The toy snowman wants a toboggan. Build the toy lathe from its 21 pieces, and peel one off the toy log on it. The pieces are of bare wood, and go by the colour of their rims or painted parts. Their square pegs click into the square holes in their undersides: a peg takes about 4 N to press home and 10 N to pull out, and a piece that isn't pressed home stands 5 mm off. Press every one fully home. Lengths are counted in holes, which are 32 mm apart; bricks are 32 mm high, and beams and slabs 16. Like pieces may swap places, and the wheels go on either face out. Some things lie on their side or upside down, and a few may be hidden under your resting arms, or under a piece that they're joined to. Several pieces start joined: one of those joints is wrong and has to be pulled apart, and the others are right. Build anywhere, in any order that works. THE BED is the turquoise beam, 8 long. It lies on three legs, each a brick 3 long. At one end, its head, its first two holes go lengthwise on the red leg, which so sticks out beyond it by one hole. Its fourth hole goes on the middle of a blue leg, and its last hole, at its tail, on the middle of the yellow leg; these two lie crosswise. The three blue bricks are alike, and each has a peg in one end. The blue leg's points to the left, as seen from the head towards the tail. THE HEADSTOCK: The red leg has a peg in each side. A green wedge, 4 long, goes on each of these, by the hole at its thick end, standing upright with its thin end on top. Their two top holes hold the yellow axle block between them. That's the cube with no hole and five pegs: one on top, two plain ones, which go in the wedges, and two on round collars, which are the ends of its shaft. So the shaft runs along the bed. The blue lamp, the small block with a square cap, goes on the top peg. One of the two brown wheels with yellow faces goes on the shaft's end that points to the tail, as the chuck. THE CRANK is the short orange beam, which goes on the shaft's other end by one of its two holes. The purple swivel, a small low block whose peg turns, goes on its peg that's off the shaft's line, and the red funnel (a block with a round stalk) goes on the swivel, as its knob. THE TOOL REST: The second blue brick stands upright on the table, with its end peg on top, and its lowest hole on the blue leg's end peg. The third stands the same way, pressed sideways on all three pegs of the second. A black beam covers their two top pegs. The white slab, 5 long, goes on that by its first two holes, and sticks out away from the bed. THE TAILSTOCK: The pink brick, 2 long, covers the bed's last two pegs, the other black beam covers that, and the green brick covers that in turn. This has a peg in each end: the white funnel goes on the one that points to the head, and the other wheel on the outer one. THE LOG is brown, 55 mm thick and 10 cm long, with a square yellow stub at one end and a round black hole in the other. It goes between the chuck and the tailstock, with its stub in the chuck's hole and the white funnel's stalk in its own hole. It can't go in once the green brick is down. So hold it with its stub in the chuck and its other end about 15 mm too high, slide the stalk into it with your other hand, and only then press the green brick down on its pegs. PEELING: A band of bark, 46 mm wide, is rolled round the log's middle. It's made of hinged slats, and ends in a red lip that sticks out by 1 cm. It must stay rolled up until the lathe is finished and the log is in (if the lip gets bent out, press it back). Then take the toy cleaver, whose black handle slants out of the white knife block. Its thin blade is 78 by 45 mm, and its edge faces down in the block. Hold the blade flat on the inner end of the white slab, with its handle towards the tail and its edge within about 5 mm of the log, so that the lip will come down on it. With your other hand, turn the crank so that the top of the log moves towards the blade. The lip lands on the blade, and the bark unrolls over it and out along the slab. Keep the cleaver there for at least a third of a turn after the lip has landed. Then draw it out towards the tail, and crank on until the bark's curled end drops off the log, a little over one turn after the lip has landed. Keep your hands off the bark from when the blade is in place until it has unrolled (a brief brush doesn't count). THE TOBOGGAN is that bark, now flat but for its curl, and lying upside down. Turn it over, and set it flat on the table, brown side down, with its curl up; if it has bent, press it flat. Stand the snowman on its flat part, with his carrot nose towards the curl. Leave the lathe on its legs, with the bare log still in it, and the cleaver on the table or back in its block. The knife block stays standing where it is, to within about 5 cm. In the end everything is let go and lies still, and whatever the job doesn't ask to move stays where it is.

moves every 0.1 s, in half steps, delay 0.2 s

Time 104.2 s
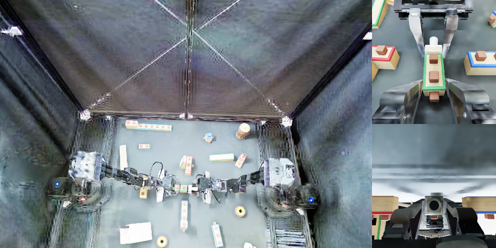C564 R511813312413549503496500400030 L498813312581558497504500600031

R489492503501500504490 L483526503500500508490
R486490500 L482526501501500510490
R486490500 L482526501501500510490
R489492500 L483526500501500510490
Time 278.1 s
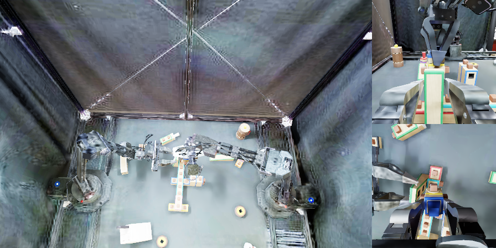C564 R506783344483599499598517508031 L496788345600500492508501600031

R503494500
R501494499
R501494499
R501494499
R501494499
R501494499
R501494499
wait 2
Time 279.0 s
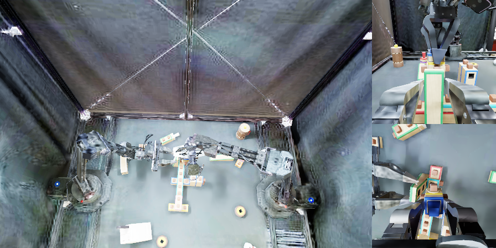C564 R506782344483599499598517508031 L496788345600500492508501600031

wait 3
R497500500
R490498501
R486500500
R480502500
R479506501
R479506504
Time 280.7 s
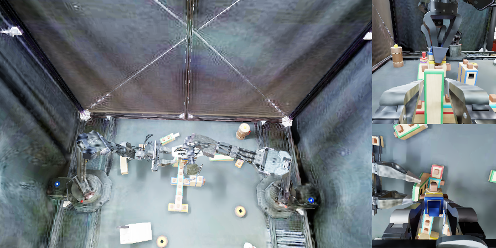C564 R505781343484599498598516509031 L496788345600501491509501600031

R486506508
R486508511500500506490
R487512513501502507490
R487514513501502507490
R489516511501502510490
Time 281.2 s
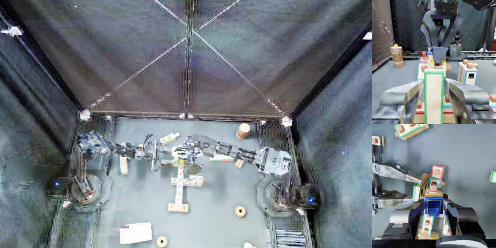C564 R504781344483599498598517509031 L496788345600501492508501600031

R491514511501502510490 L501500496
R494514514503502506490 L501500496
R497514517 L501502493
R500514523506502500490 L501498496
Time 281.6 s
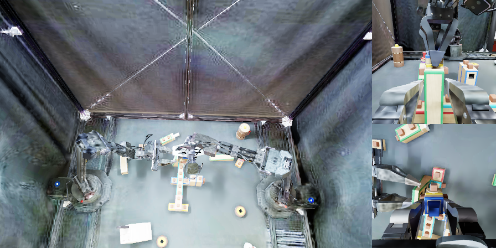C564 R504783345481598499598519508031 L496788346600501492508501600031

R501518524504504499490 L501500496
R497514520503508494490 L501502496
R494514517501512490490 L503500494
R490508515500516486490 L501500493
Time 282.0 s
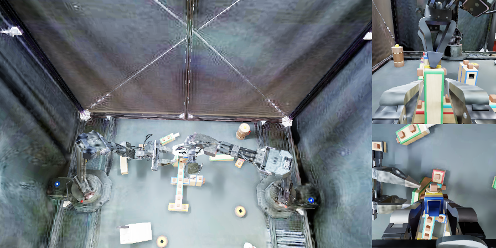C564 R504784346480598500598520508031 L496788346600500492508501600031

R491508517502518484490 L501500493
R493510516502516484490 L501500493
R491510517503516486490 L501500493
R491508514503516486490 L501502493
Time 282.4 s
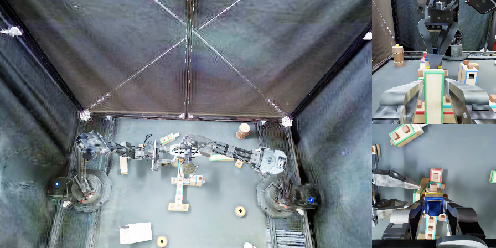C564 R503784346488599501599512500031 L496788346600501492508501600031

R493510516502516484490 L501500493
R491508508500510492490 L501500496
R491506503499504499490 L501500493
R490504499 L501500493
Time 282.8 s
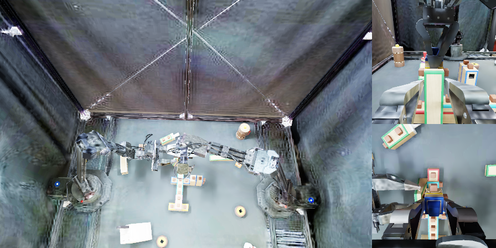C564 R502783346496600501600504493031 L496788346600501492508501600031

R490504499 L501500493
R489504494499500501490 L501500493
R485500490497500503490 L501498493
R480500486496498504490 L501500493
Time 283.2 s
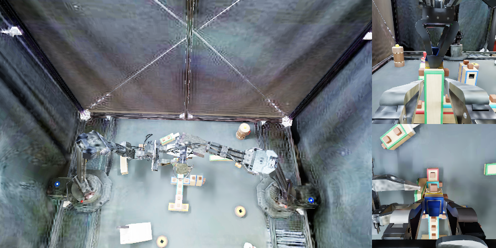C564 R502783345497600500600503492031 L496788346600501492508501600031

R477498483496498504490 L501500496
R479496484
R482498487
R482498487
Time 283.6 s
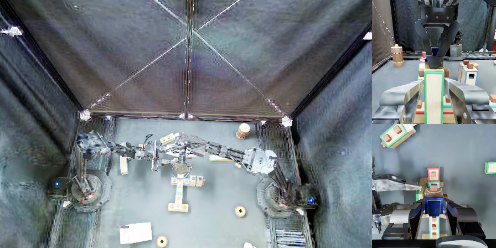C564 R502783345497600499600503491031 L496788345600500492508501600031

R483500486
R500500500500500500490
R500500500
hold
hold
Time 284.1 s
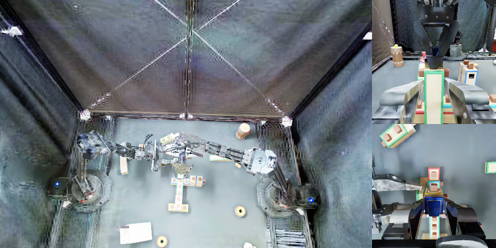C564 R502783345497600499600502491031 L496788345600500492508501600031

R496498501
R496498501
R496500499
R496500501
R496500501
R496498501
R496498501
R496500499
R496500499
hold
R496498499
R494498500
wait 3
R496500499
hold
R489498494500498506490 L501504493501502501490
R482498490499496510490 L503506489
R483496489500496508490 L503504489501504501490
R480494486499496510490 L504506487
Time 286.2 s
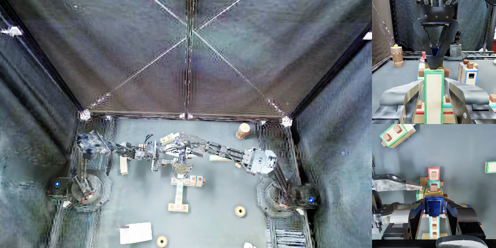C564 R501783345497600499600503491031 L496788345600501492508501600031

R477494483499494510490 L503508483500506503490
R475494480499494513490 L504508482500506503490
R472494477497492514490 L506508480500506503490
R472496477499496510490 L506510480500506503490
